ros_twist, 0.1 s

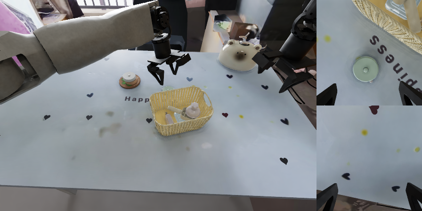R 527 -294 162, 0 0 -100, 96 28 0, 89. L 629 23 83, -20 -21 -96, -72 69 -1, 79. Base. Head 0 51. Camera 159 62 492, 63 0 -78, 0 -100 0

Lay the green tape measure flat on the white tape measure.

right_twist: {linear: {x: 0.000, y: 0.000, z: 0.000}, angular: {x: 0.00, y: 0.00, z: 0.00}}
right_gripper: {position: 0.089}
left_twist: {linear: {x: -0.005, y: -0.011, z: -0.021}, angular: {x: 0.00, y: 0.00, z: 0.00}}
left_gripper: {position: 0.081}
cmd_vel: {linear: {x: 0.000, y: 0.000}, angular: {z: 0.00}}
head: {pan: 0.00, tilt: 0.00}
